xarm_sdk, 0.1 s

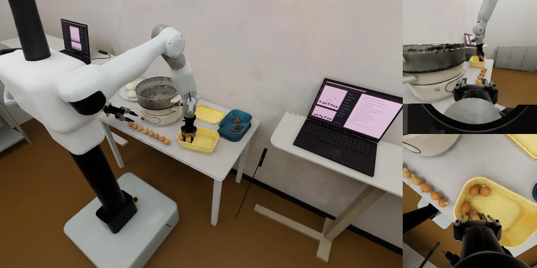R 430 -270 29, -17 -1 -99, 68 -73 -11, 35. L 364 106 94, 38 -87 -31, -92 -39 -1, 57. Camera -252 -836 913, 61 42 -68, 57 -82 0
right.set_servo_cartesian([429.9, -269.6, 29.4, -173.5, 7.3, 43.8])
right.set_gripper_position(337)
left.set_servo_cartesian([364.3, 106.4, 94.5, -178.4, -72.0, -68.2])
left.set_gripper_position(542)

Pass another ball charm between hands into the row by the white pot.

right.set_servo_cartesian([429.9, -269.6, 29.4, -173.5, 7.4, 43.9])
right.set_gripper_position(223)
left.set_servo_cartesian([360.7, 73.5, 99.5, -179.8, -72.1, -65.5])
left.set_gripper_position(548)
